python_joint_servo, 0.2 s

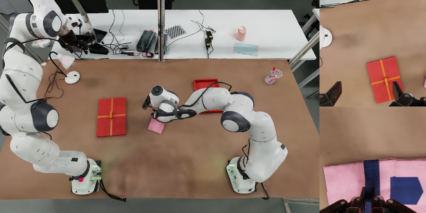R joints 38 40 20 -96 -17 133 -1, 382 34 73, 0 0 -100, 92 -40 0, 12. L joints -1 6 -3 -80 -2 90 5, 599 490 505, 8 -6 -100, -14 -99 4, 87. Camera -145 21 1271, 45 0 -89, -1 -100 0
right.servo_j([0.662, 0.695, 0.351, -1.680, -0.297, 2.322, -0.013])
right.gripper.move(0.012)
left.servo_j([-0.024, 0.108, -0.046, -1.395, -0.027, 1.576, 0.084])
left.gripper.move(0.087)

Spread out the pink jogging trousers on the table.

right.servo_j([0.645, 0.673, 0.362, -1.675, -0.281, 2.291, -0.034])
right.gripper.move(0.000)
